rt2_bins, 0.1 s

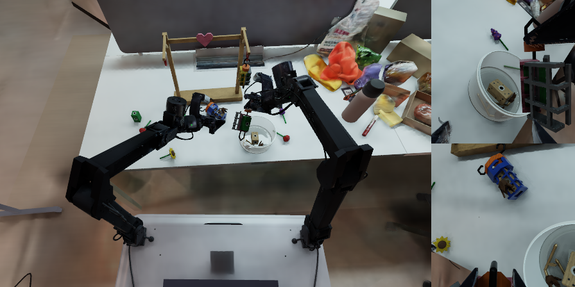R 425 -98 199, 28 58 -77, 15 -82 -56, 25. L 378 21 186, 42 -79 -44, -58 -61 54, 61. Camera -95 13 865, 48 2 -87, 1 -100 -1

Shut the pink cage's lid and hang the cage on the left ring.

0 128 128 128 128 128 128 255 130 127 127 126 130 127 76
